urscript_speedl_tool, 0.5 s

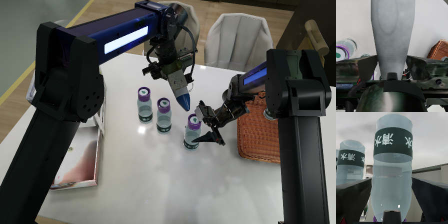R 99 602 362, -81 53 -24, 30 1 -96, 55. L 34 467 504, 24 93 26, 92 -31 25, 54. Camera 693, 2 80 60, 100 -3 0

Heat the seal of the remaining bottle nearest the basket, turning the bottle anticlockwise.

speedl(in_tool([0.000, -0.001, 0.001, 0.00, 0.00, -0.01]), a=5) # right
rq_move(17) # right
speedl(in_tool([-0.001, 0.001, 0.000, 0.00, 0.00, 0.00]), a=5) # left
rq_move(213) # left
